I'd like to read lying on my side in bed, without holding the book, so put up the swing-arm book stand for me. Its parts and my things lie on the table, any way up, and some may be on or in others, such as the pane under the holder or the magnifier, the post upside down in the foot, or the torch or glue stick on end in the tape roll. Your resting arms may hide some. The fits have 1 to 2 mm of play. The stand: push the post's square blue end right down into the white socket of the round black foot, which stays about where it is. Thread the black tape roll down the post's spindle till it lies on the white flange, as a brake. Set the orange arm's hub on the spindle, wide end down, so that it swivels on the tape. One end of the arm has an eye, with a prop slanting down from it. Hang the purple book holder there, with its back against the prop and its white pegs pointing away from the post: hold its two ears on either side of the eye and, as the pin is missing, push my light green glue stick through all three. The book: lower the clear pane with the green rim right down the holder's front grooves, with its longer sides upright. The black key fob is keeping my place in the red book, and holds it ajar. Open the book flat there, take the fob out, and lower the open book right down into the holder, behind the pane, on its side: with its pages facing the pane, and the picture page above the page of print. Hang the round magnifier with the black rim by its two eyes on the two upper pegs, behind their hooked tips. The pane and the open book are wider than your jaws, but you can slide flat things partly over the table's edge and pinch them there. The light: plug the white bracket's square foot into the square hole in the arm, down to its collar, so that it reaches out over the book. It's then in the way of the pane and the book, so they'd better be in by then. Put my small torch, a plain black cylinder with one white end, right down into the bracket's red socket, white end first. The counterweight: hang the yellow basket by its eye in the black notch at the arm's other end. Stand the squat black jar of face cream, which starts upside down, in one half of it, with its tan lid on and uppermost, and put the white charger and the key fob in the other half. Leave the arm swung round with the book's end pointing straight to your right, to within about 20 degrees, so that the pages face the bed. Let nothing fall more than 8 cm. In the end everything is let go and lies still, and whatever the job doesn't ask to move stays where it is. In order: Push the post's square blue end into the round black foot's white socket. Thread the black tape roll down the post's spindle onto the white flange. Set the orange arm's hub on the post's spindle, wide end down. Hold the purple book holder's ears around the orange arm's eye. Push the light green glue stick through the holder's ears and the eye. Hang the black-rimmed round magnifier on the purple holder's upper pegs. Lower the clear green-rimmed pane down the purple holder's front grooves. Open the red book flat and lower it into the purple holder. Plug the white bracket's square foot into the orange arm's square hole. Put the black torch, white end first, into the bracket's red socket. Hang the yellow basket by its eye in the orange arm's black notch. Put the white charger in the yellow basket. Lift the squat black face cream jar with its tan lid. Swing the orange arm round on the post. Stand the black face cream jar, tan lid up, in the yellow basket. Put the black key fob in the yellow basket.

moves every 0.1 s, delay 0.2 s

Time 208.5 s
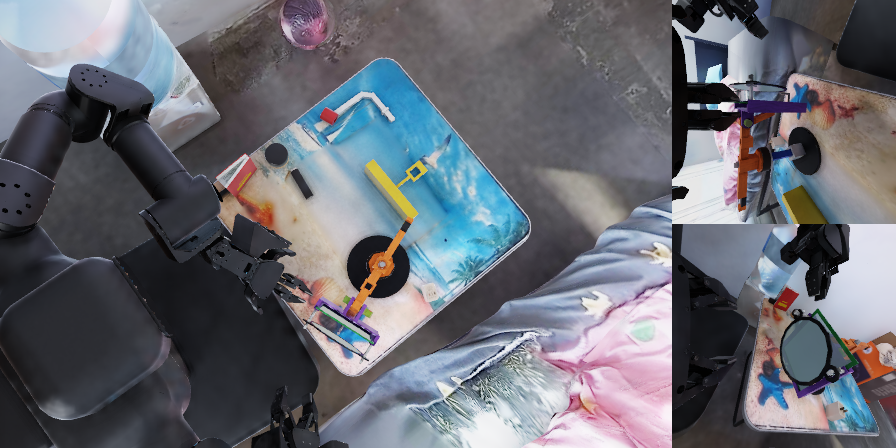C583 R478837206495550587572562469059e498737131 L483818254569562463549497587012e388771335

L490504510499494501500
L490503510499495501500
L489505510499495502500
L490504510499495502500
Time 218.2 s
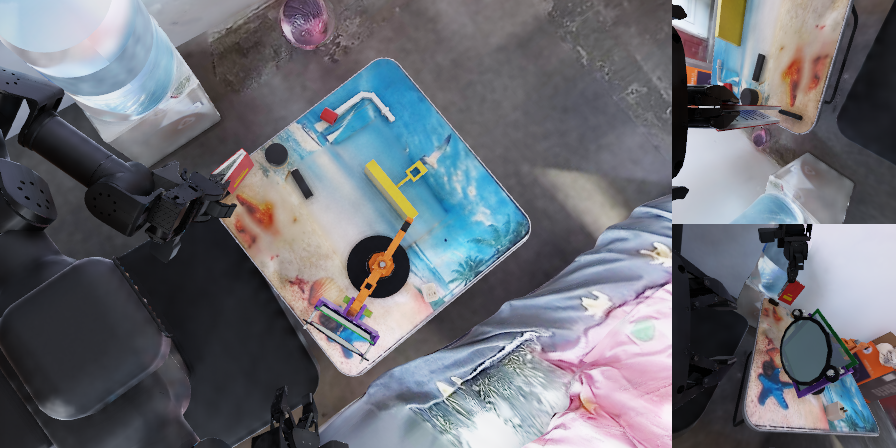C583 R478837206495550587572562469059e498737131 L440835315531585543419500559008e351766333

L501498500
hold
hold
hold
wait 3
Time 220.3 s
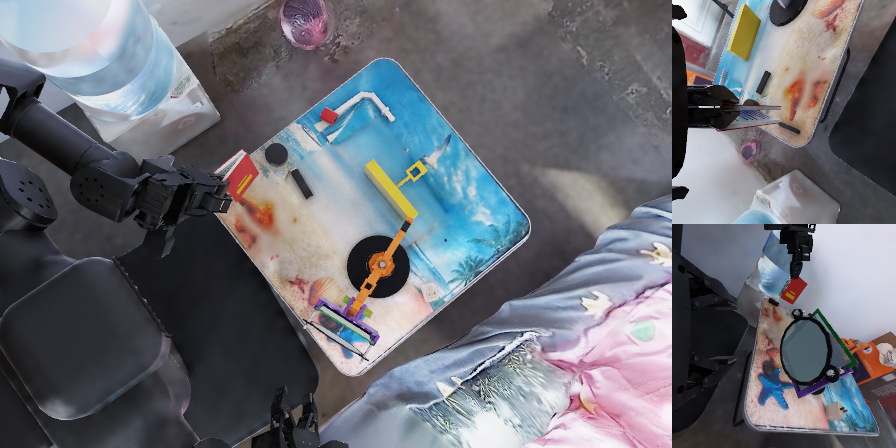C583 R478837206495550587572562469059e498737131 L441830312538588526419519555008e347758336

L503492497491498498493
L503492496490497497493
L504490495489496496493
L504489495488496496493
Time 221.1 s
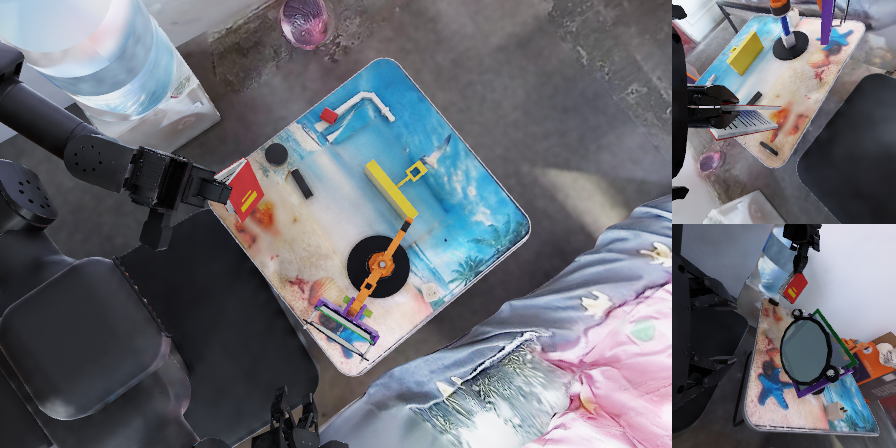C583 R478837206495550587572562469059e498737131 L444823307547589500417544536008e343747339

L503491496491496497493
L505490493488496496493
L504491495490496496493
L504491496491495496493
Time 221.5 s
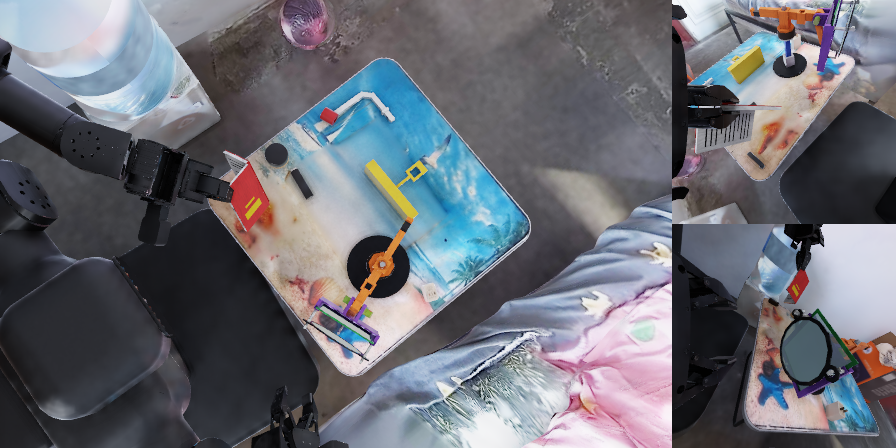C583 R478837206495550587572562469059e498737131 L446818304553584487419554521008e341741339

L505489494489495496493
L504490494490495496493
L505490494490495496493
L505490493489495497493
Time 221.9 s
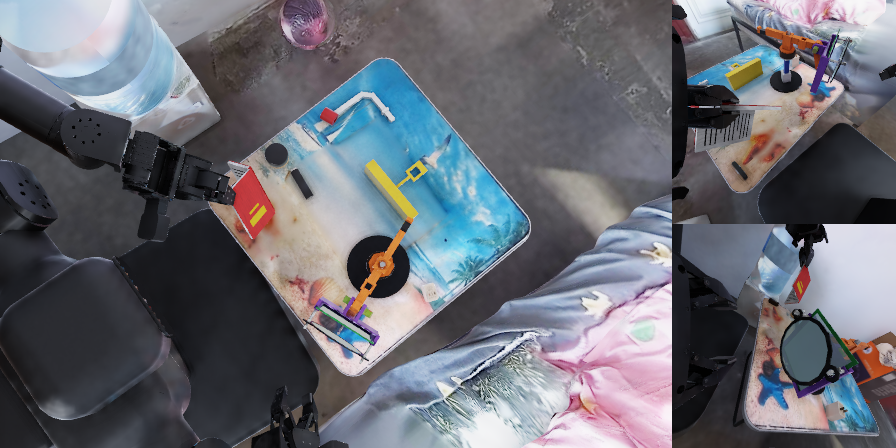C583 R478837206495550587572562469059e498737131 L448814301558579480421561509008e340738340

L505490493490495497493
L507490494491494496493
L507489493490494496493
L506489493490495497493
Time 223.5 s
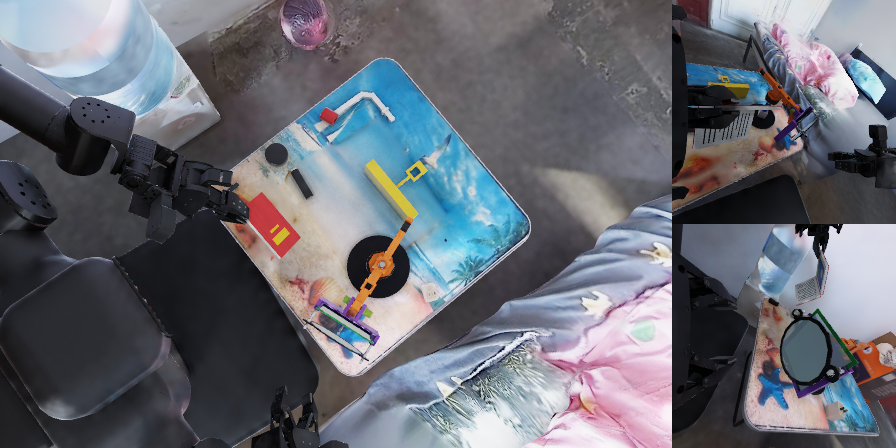C583 R478837206495550587572562469059e498737131 L458799291575556465434561456008e341737340

L507491493493495499493
L507493493492496501493
L508492492490495502493
L510490492490494502493
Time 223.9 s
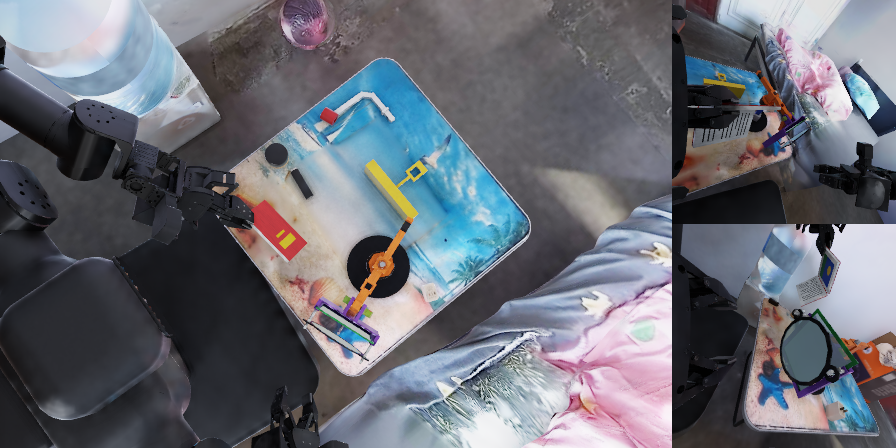C583 R478837206495550587572562469059e498737131 L461796287578552464438553443008e342741340

L506493495494497501493
L506493495494497501493
L508493494491496502493
L509490492489495502493
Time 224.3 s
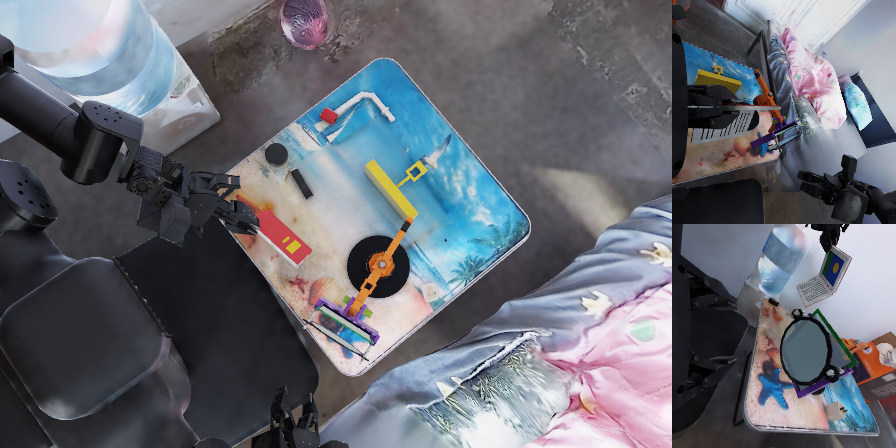C583 R478837206495550587572562469059e498737131 L463794285578551463440546435008e344745340

L509491493489495503493e506519496
L510491492490496503493e508521496
L509492491489496503493
L506495495494497502493
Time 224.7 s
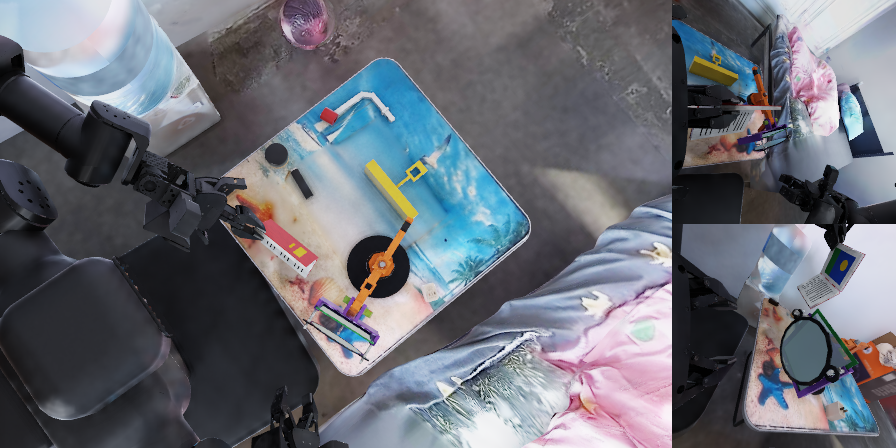C583 R478837206495550587572562469059e498737131 L467790281578548460442532425008e347751339

L507495496495497502493
L509493493492496503493
L510492491490496503493
L508494494493497502493
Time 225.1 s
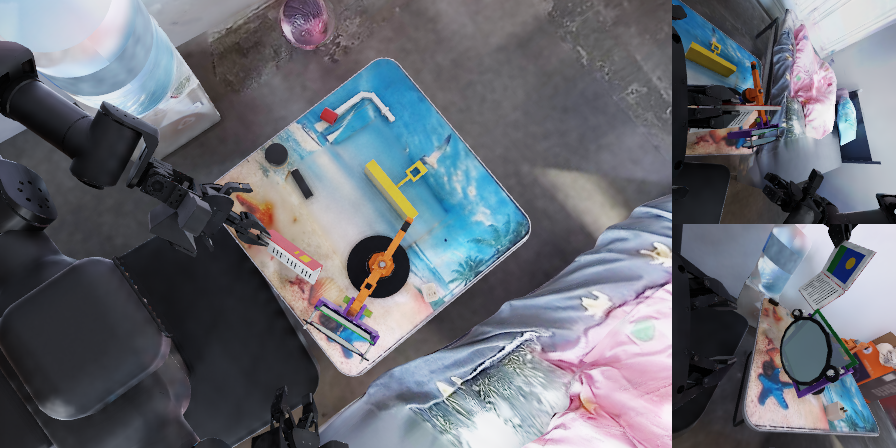C583 R478837206495550587572562469059e498737131 L469788278578547458445520419008e350757338

L508495495494497502493
L509494493494497502493
L511494492493497502493
L511494492493497503493
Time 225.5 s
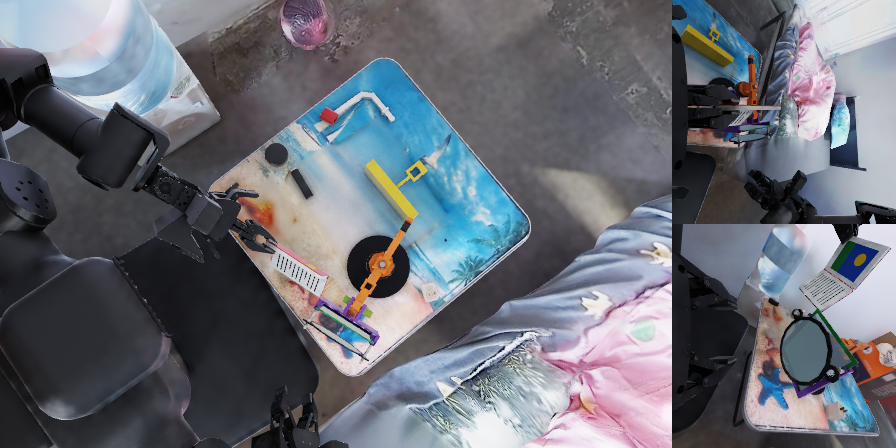C583 R478837206495550587572562469059e498737131 L473785274578545456448508415008e356763337

L509495494494497502493
L509495493496497501493
L509497491497498502493
L509495490497498502493
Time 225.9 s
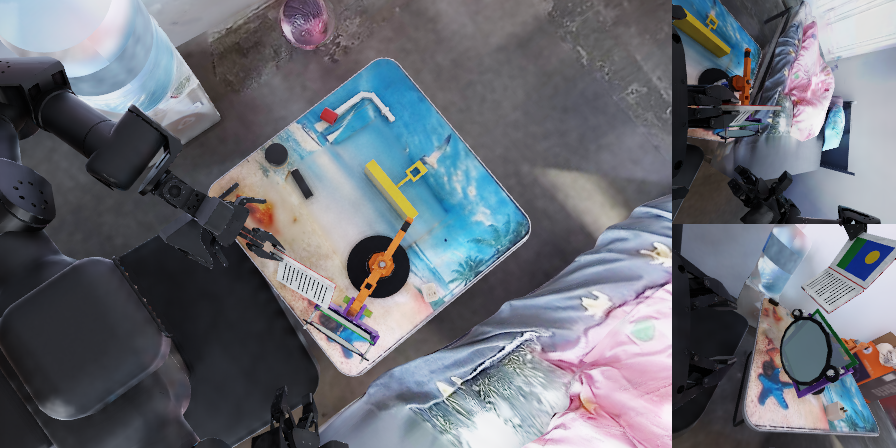C583 R478837206495550587572562469059e498737131 L476783271578544456451501413008e362769335

L509496490497498502493
L509496489497499501493
L510496490498498502493
L509497490497498502493
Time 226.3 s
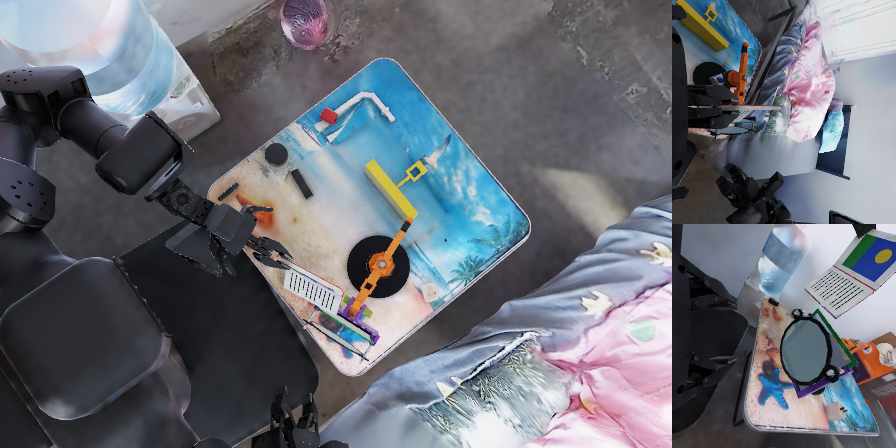C583 R478837206495550587572562469059e498737131 L480781267578544456453496412008e370774333

L507497492
L507500492500500501493
L508499489
L509498488501500501493
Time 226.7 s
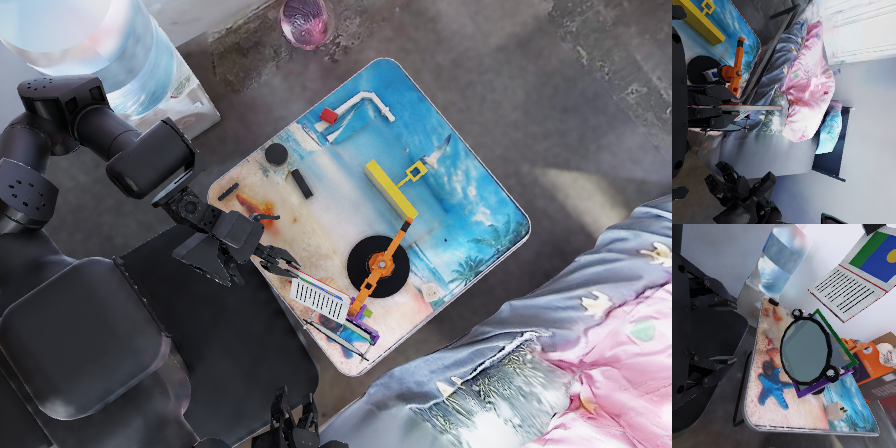C583 R478837206495550587572562469059e498737131 L483780263578545457454494411008e377777330

L508499488
L509498488502501501493
L508499488
L509498488501500501493
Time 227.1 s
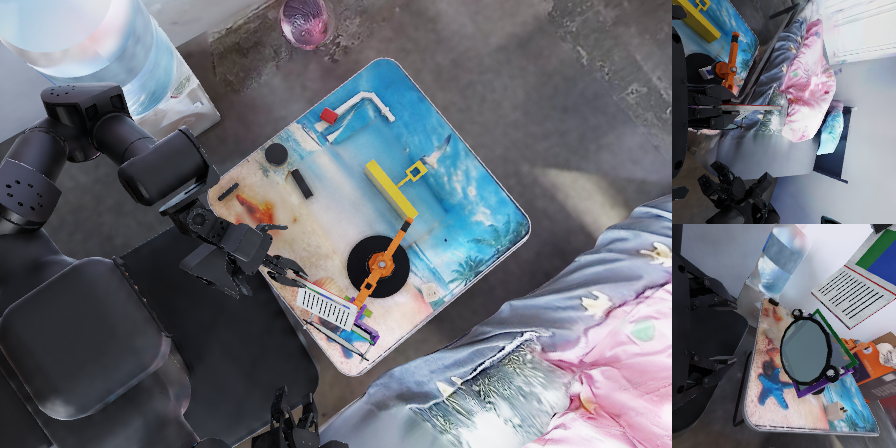C583 R478837206495550587572562469059e498737131 L486779258577547457454495411008e386780328

L507500489
L507500490501502501493
L506501491502502501493
L506500492502502501493
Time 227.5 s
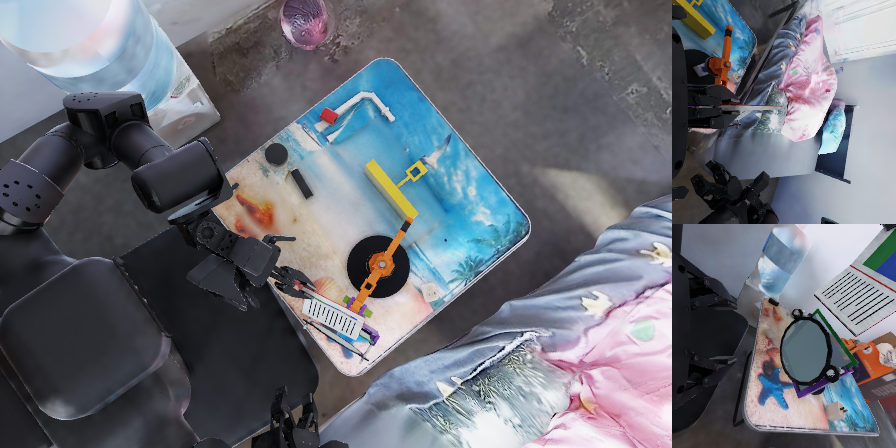C583 R478837206495550587572562469059e498737131 L489778254577548457453496412008e393780325

L504501492
L505501493501501500493
L504501493501502500493
L503501494
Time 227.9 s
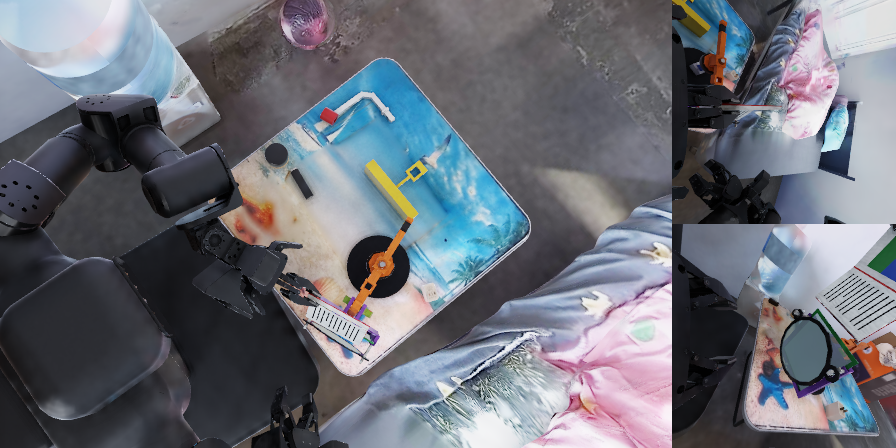C583 R478837206495550587572562469059e498737131 L491778251576549456451497413008e399780324

L503501495501501501493
L503502495502501501493e508494503
L503501496e507494504
L503501496501501500493
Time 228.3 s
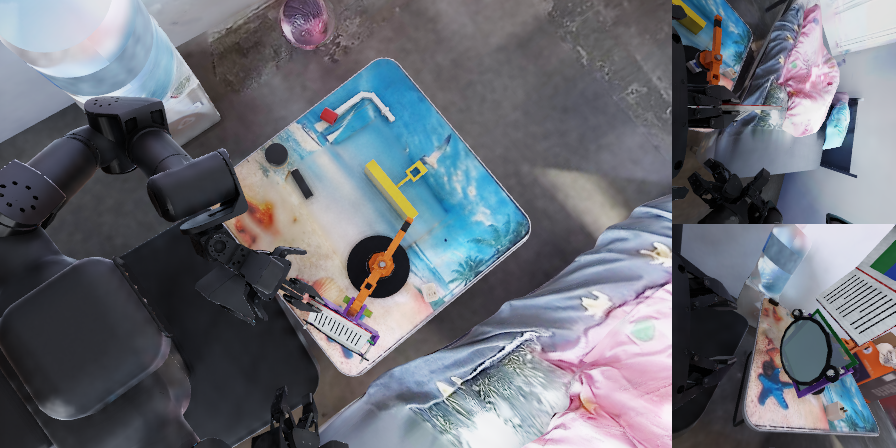C583 R478837206495550587572562469059e498737131 L493777249575550456450499414008e402780323

L503501496
L503501495501501500493
L502501496
L503501496501501501493
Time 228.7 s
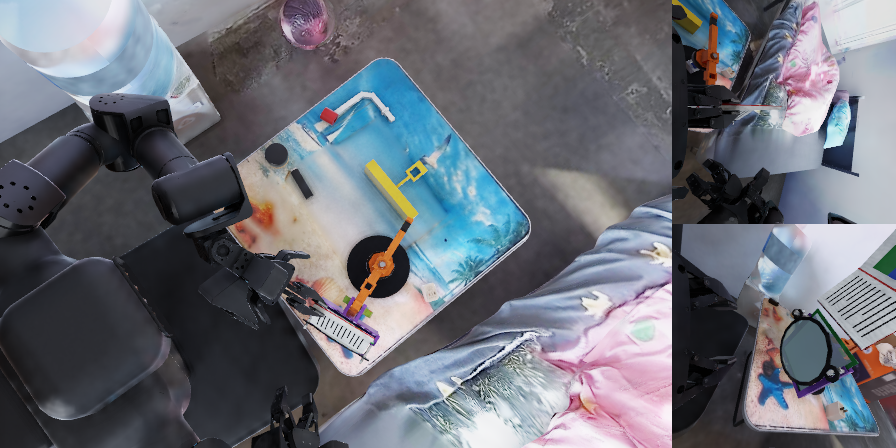C583 R478837206495550587572562469059e498737131 L494777247574550455448500414008e404778324

L503501496
L503501496e505494504
L502502496501501500493e504494504
L502502497
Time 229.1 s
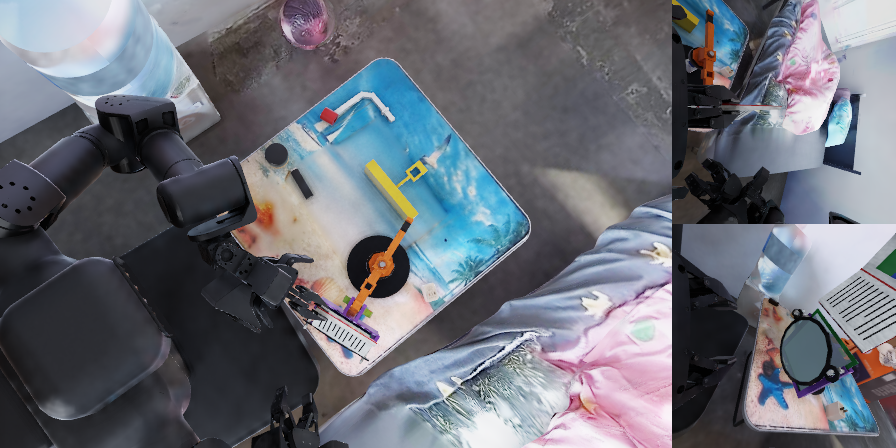C583 R478837206495550587572562469059e498737131 L495777245573551455448500415008e407777323

L501502499
hold
hold
hold
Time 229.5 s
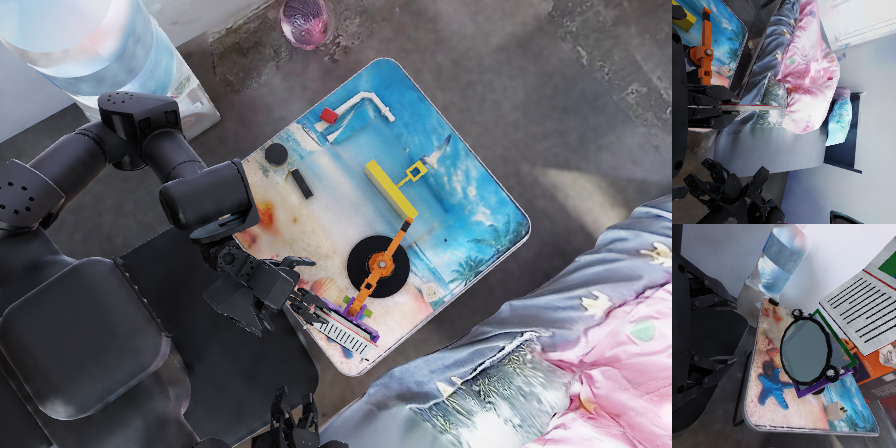C583 R478837206495550587572562469059e498737131 L495777245573551454447501415008e408776324

L503502505501500500493
L506503511503500500493
L508503514503500500493
L506502510
L505503510502500500493
L506505511503500500493
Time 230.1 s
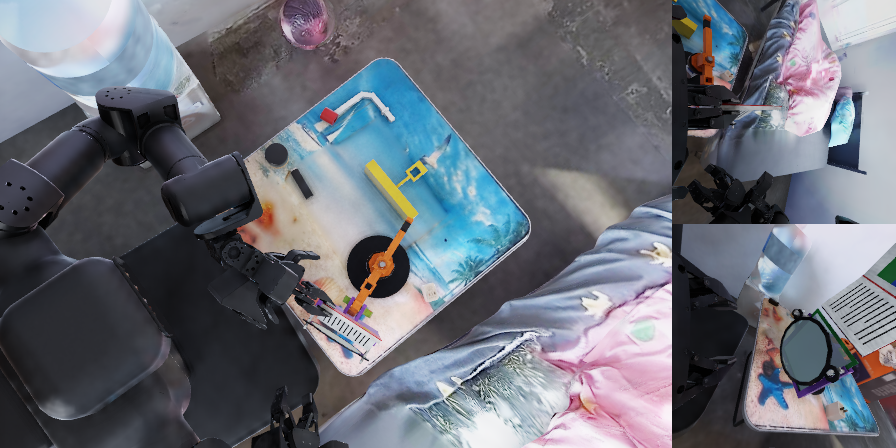C583 R478837206495550587572562469059e498737131 L497779249573552456446504416008e407774326

L506505511
L502509504
L500513500
L495512494
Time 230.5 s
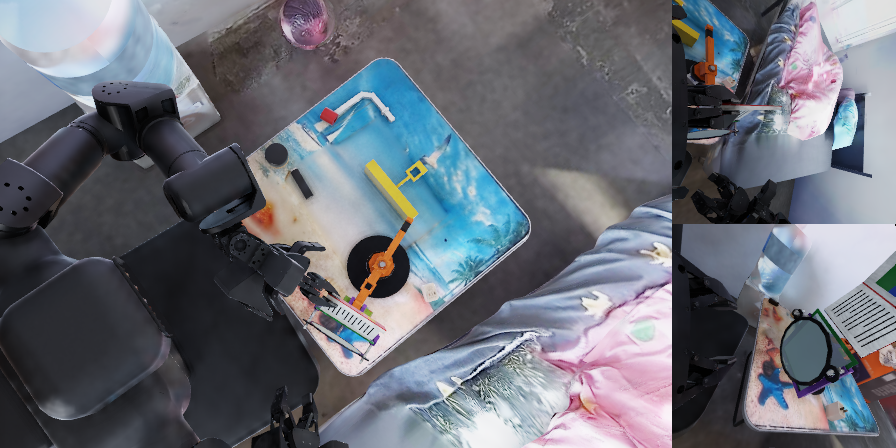C583 R478837206495550587572562469059e498737131 L500780252573553457446506416008e407773327

L492507490
L494501491
L495501491
L495502491
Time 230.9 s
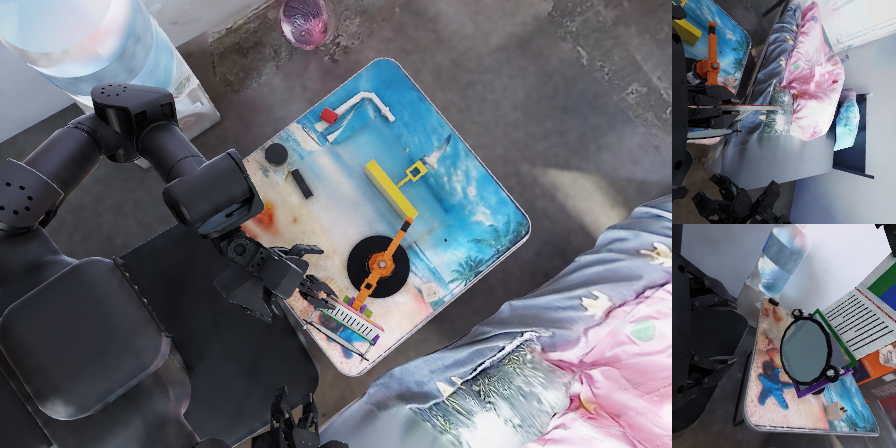C583 R478837206495550587572562469059e498737131 L498783250573553457446506416008e405775327

L494502491
L494502492
L495502492
L495502492
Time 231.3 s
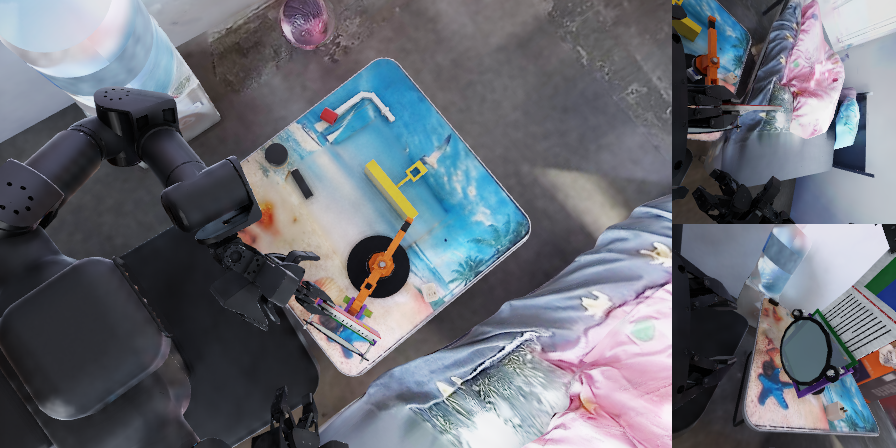C583 R478837206495550587572562469059e498737131 L496784248573553458447506416008e406776325

L495503493
L496504493
L497504495
L498504497
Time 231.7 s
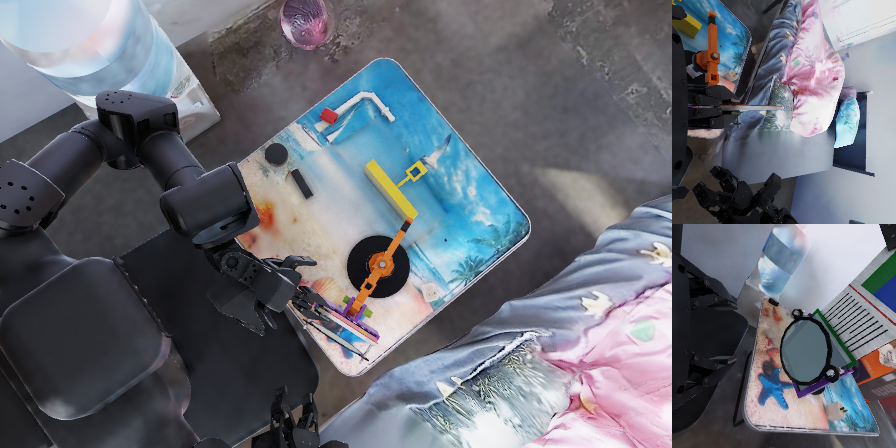C583 R478837206495550587572562469059e498737131 L495785245573554457446506416008e405777324

L499505499
L499506499
L499504499
L499504499
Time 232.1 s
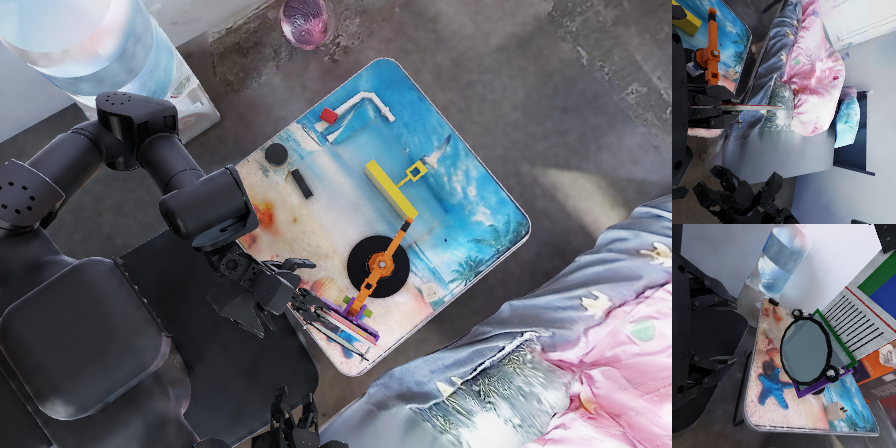C583 R478837206495550587572562469059e498737131 L495786245573553457446506416008e405777324

L499505500
L499507500
L499507499
L499504499
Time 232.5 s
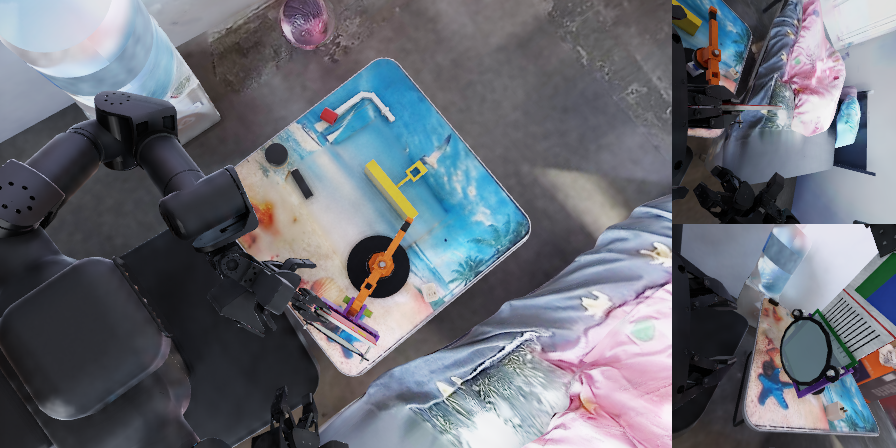C583 R478837206495550587572562469059e498737131 L495788245573553457446506416008e404778324

L499504500
L499505500
L499506500
L499507499
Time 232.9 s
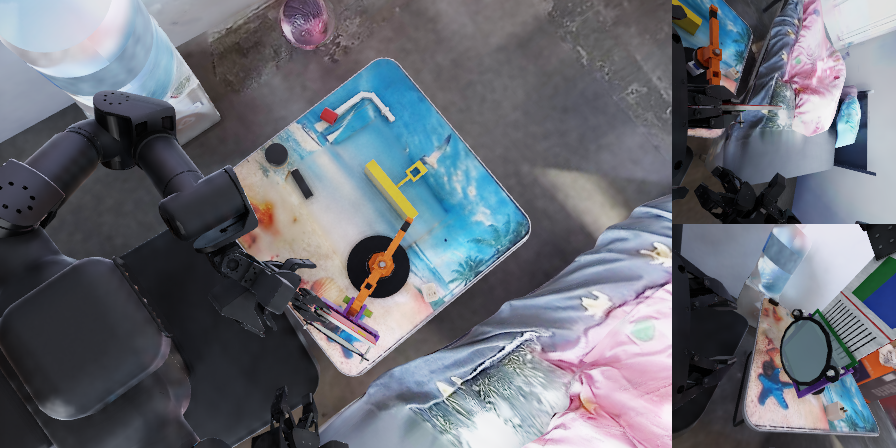C583 R478837206495550587572562469059e498737131 L495789245573553457446506416008e403778325

L500505500
L499503500
hold
hold
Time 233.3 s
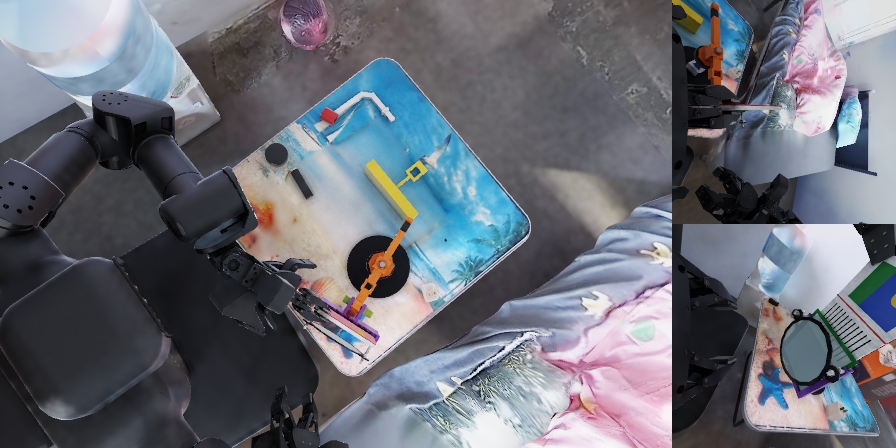C583 R478837206495550587572562469059e498737131 L495790245573553457446506416008e402778325

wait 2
L500507500
L500513500
L499516500
L499515500
L500515500
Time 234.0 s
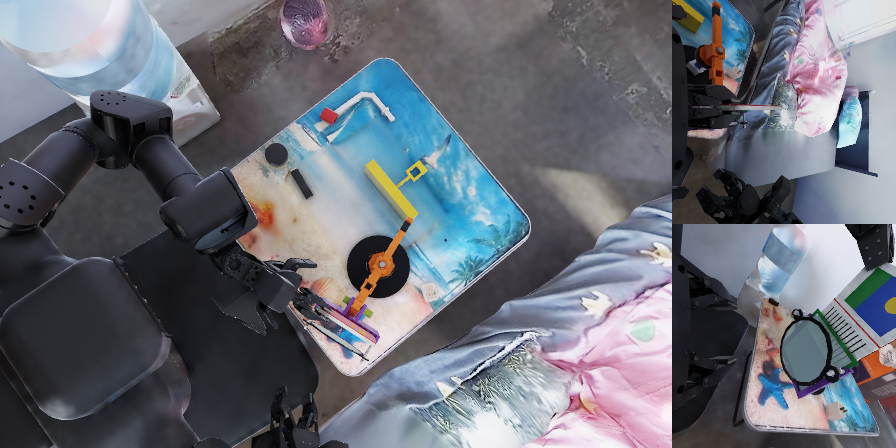C583 R478837206495550587572562469059e498737131 L495794245573553457446506416008e400779325

L500515500
L499515500
L499516500
L500515500
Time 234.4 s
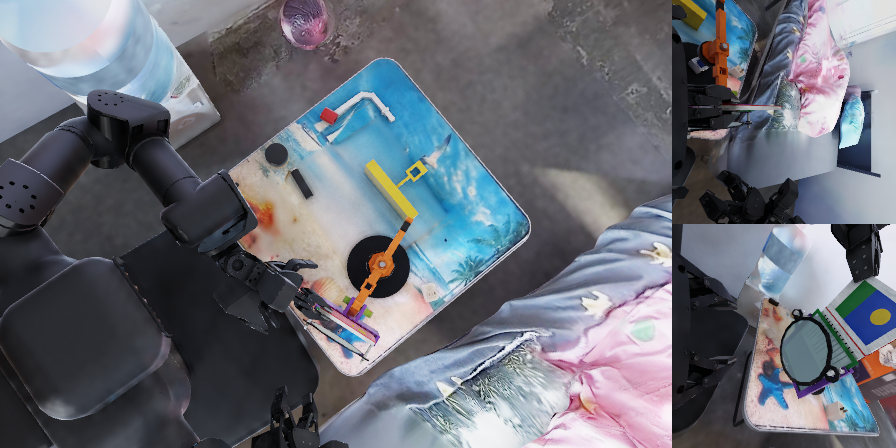C583 R478837206495550587572562469059e498737131 L495799246573553457446506416008e398779325

L500515500
L500515500
L499515500
L499510500
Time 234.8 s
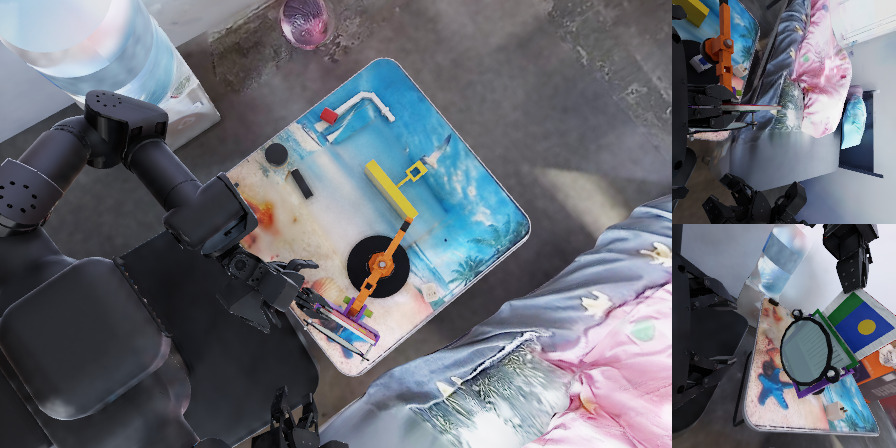C583 R478837206495550587572562469059e498737131 L496805246573553457446506416008e396780325

L499508500e497505496
L500509500e497505495
L500510501
L500509500
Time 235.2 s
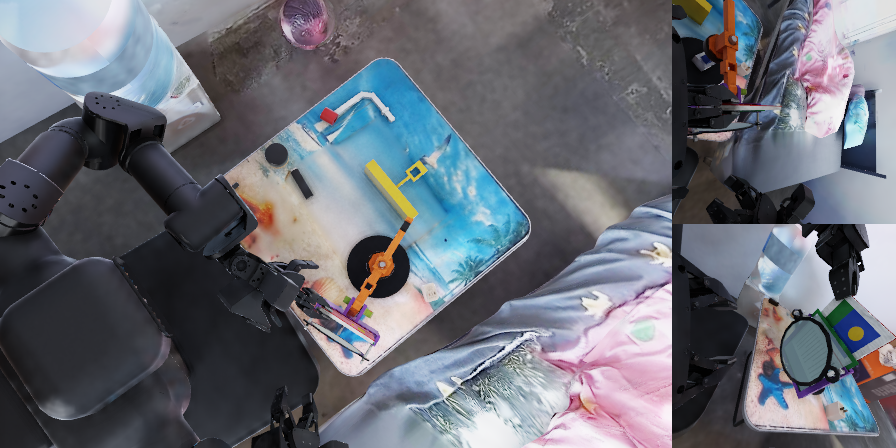C583 R478837206495550587572562469059e498737131 L495809246573553457446506416008e394781325

L500508500
L500507500501499501493
L500507500
L500506499
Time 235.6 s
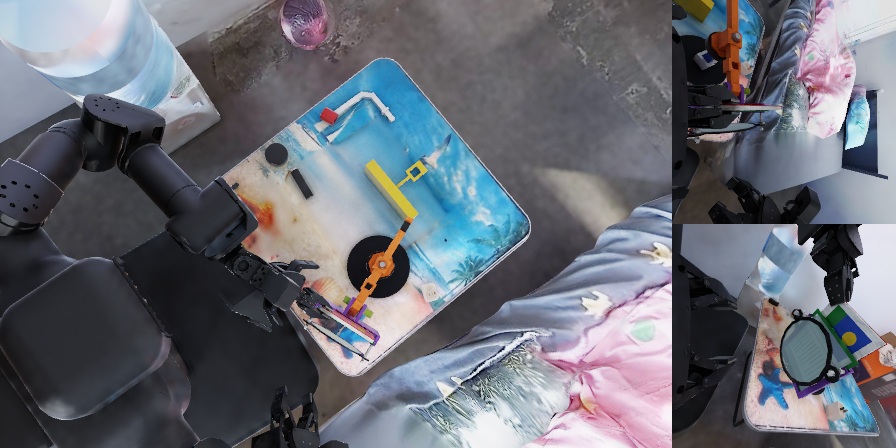C583 R478837206495550587572562469059e498737131 L496812246573554458447506416008e393782324

L500505500
L500505500
L500505500
L499506500
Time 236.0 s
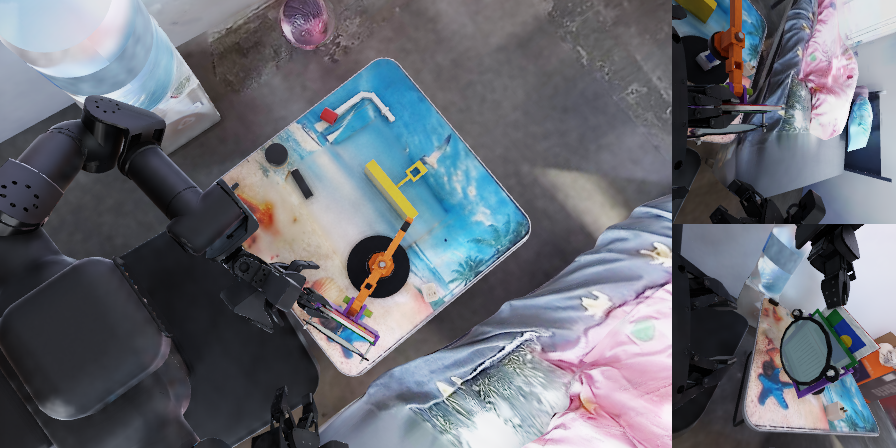C583 R478837206495550587572562469059e498737131 L496814246573554458447506415008e393782324

L499505500
L499506500
L500505500
L500505500
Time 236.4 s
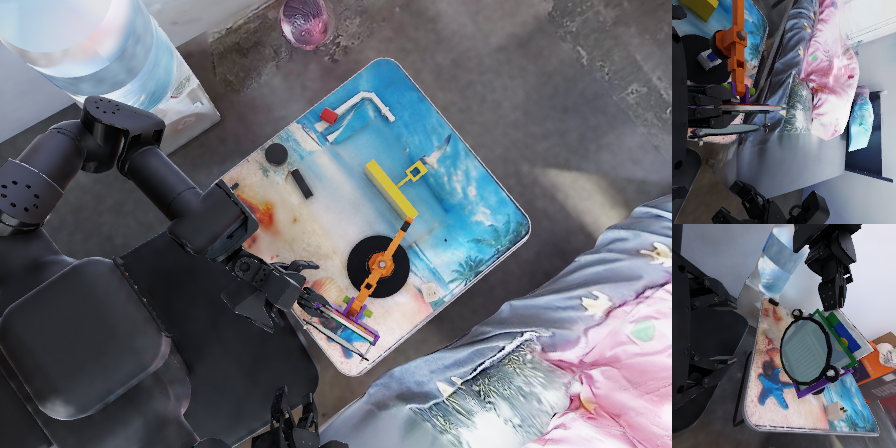C583 R478837206495550587572562469059e498737131 L496816246573554458447506415008e392782323

L500505500
L500505500
L499505500
L499503500
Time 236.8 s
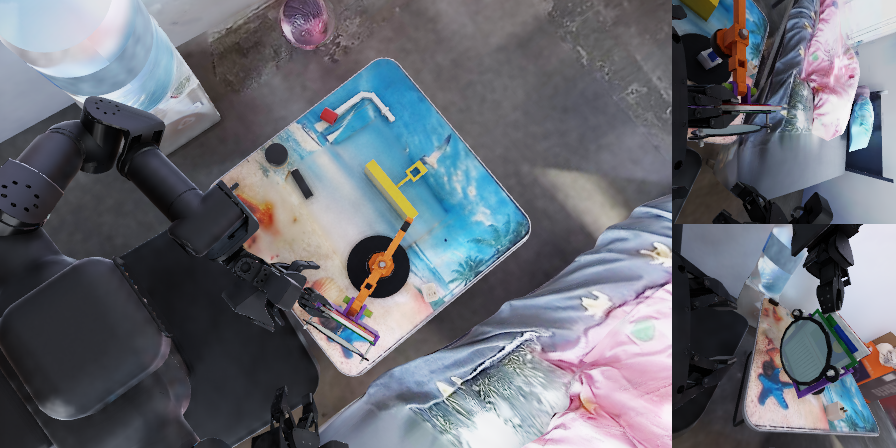C583 R478837206495550587572562469059e498737131 L496817246573554458447506415008e392782323

L499502500
L499502500
L499502500
L499502500
L499502500
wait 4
L500501500500500500514
L500501500500500500514
L500501500500500500512
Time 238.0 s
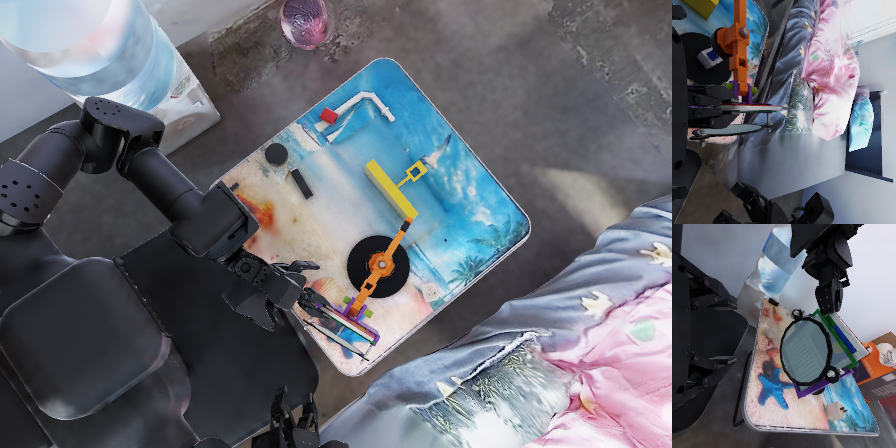C583 R478837206495550587572562469059e498737131 L496818246573554458447506415009e392783323

hold
hold
hold
hold
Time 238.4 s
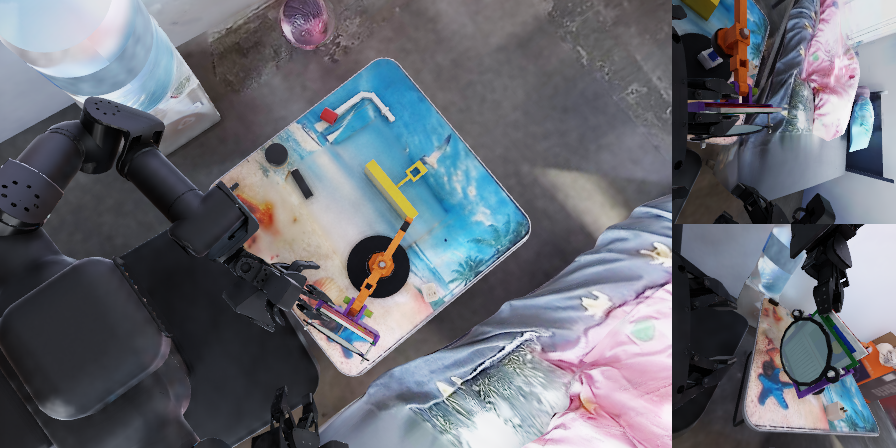C583 R478837206495550587572562469059e498737131 L496818246573554458447507415021e392783323

hold
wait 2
L502497501
L502498501
L502498501
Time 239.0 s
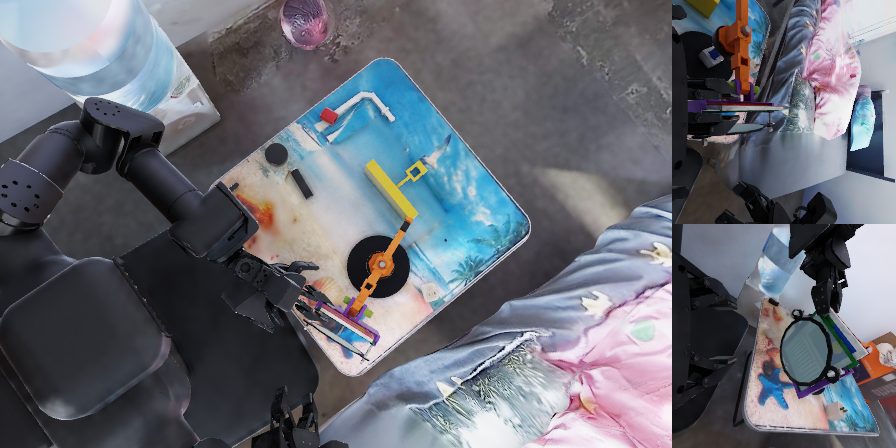C583 R478837206495550587572562469059e498737131 L495819246573554458447506416021e391782324

L502498501
L502497501
L502497501
L501498501
L501498501
L501498501
L501498500
L501498500
L497495503
L492492505
L490491507
L492493504
L494496507
L493498511499498501500
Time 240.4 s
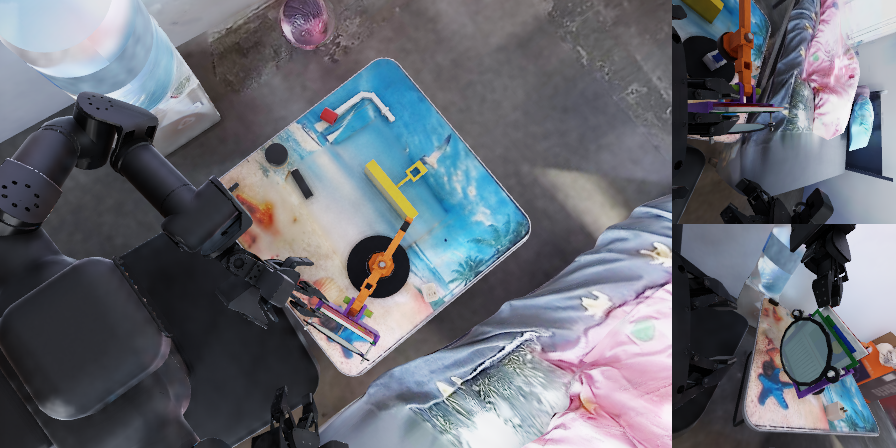C583 R478837206495550587572562469059e498737131 L492815249573554458447506416021e388781326

L493498513499497501500
L493497512500497500500
L493497511500498500500
L496501511499497501500
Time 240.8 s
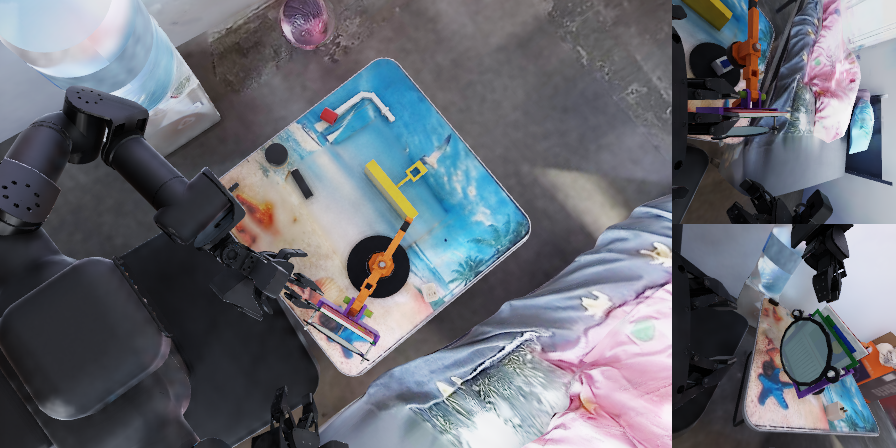C583 R478837206495550587572562469059e498737131 L490815253574554460450506414021e385780328

L500504513499496501500
L501507514499496502500
L501508515500495502500
L502507515500495501500
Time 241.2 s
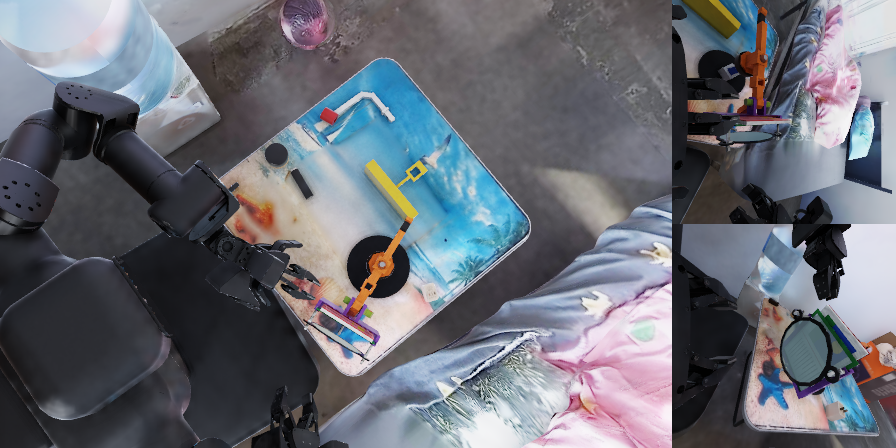C583 R478837206495550587572562469059e498737131 L489816259575555464454504411021e381779329

L501507514499496501500
L501508514499495502500
L501507513499496502500e493504496
L501507513500496501508
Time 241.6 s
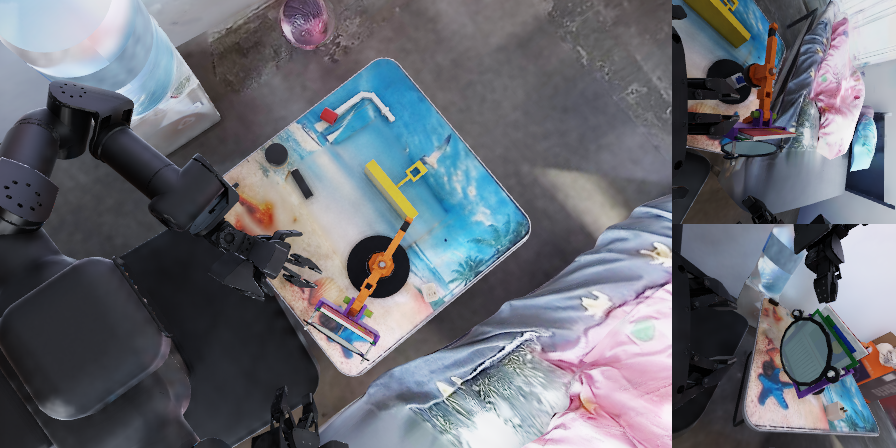C583 R478837206495550587572562469059e498737131 L490818264576556467459503409021e379779329

L501507514500495501508
L501507514499495501505
L502507515499496501500
L501508515500496502500
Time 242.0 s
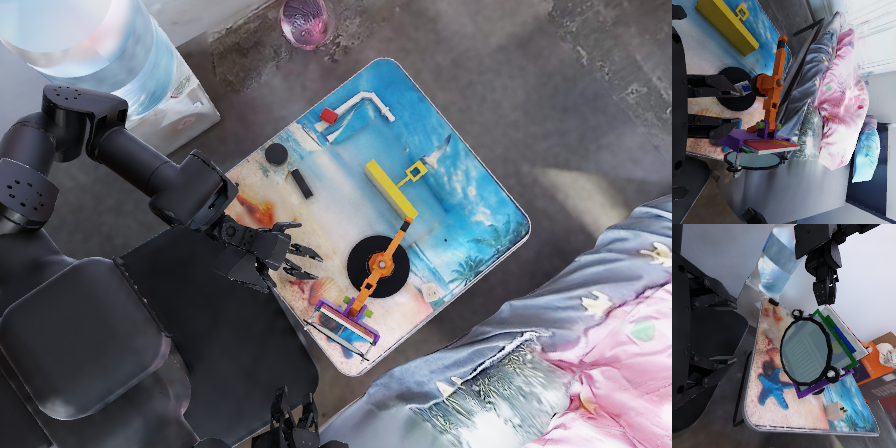C583 R478837206495550587572562469059e498737131 L490820269577556471464502407028e377779328

L501508514500495502500
L501508514499495501500
L500507513499496501500
L500508514500496502500
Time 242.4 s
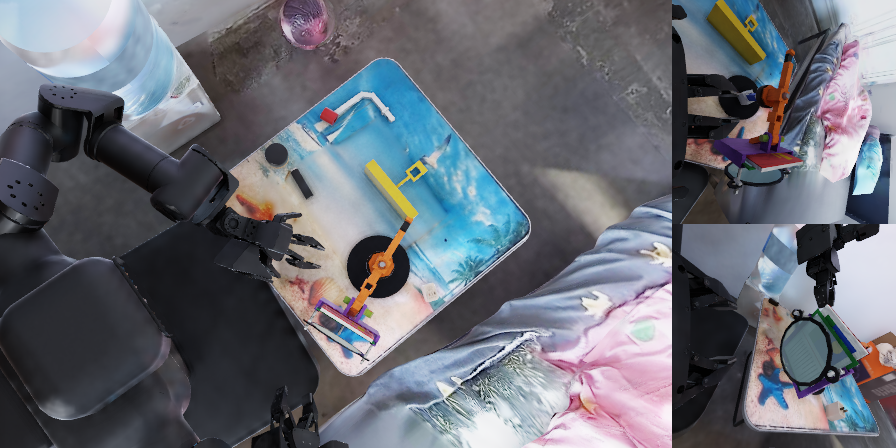C583 R478837206495550587572562469059e498737131 L491822274578557476470501405028e375779328

L501507514500496502500
L501507515499495501500
L501508515499495501500
L501509514500496502500
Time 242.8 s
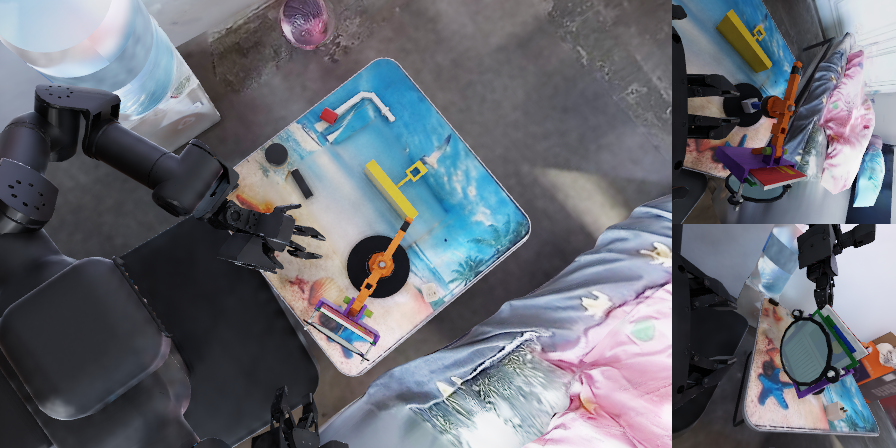C583 R478837206495550587572562469059e498737131 L492825280579558480475500403028e374779328

L501508515500496502500
L501507515499495501500
L501507514499495501500
L500507513500496502507
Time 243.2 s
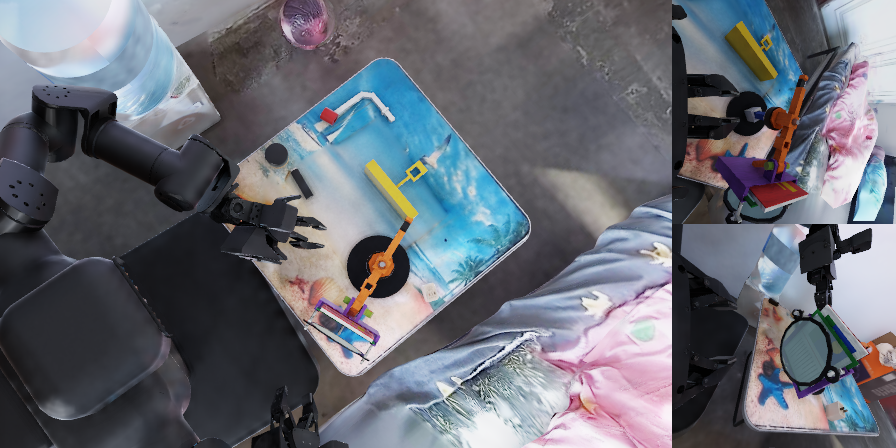C583 R478837206495550587572562469059e498737131 L492828286579560484482498402028e373779328

L501507514500496502507
L501507515500495501505
L501508515499495501500
L501508514499496502500
